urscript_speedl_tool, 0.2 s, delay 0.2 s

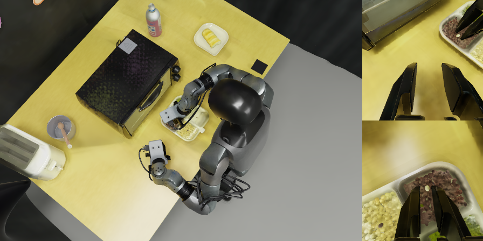R -40 1202 358, -42 88 -23, -46 1 89, 13. L -96 1162 254, -11 58 81, 99 -1 14, 30. Camera 1232, 0 96 29, 100 0 0

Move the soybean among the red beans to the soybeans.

speedl(in_tool([0.001, -0.005, 0.002, 0.01, 0.01, 0.01]), a=5) # right
rq_move(255) # right
speedl(in_tool([0.000, 0.000, 0.000, 0.00, 0.00, 0.00]), a=5) # left
rq_move(160) # left
